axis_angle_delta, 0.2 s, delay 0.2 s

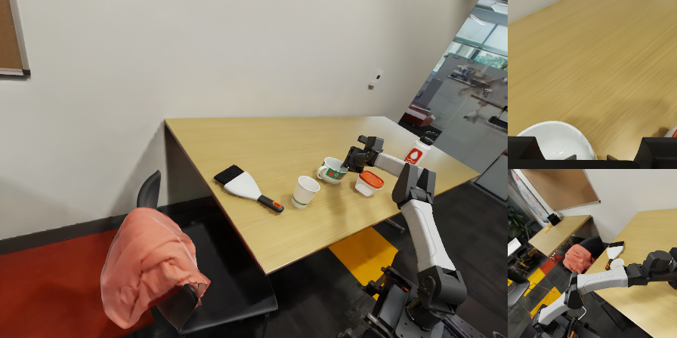R 539 452 80, 63 53 -56, 58 -81 -12, 35. Camera -640 215 645, 71 43 -55, 65 -70 29

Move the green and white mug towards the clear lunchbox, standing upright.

position: -0.1 -0.1 0.0; rotation: -0.62 0.78 -0.01 0.3; gripper: 3.4
